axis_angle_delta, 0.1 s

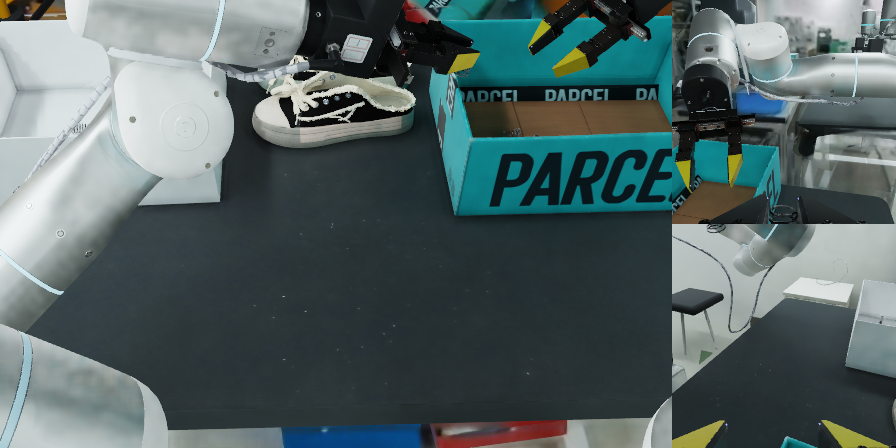R 807 -232 267, -38 77 -52, 90 43 -2, 43. L 677 -95 367, 21 -92 -34, -98 -22 -1, 15. Camera 57 43 813, 66 -1 -75, -1 -100 1

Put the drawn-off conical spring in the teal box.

right position: -5.4 2.9 3.5; rotation: 0.87 0.29 -0.40 12.7; gripper: 4.4
left position: 0.0 0.0 0.0; rotation: 0.42 0.91 -0.02 0.1; gripper: 1.2
